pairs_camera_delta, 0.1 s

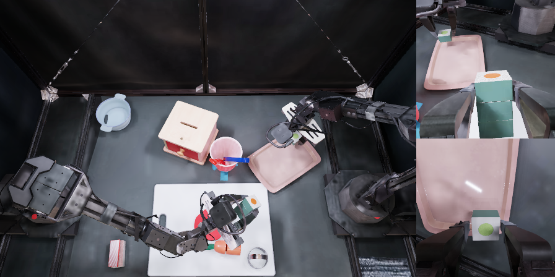R 290 -6 989, 2 44 90, -56 -74 38, 36. L 111 181 804, 84 -32 44, 50 78 -38, 36. Camera 937, -2 -45 -89

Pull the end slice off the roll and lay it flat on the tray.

R: position x=+3 y=+5 z=+9 rotation rx=-0.3 ry=+0.6 rz=+0.6 grip=-35 | L: position x=+0 y=+0 z=+0 grip=-36
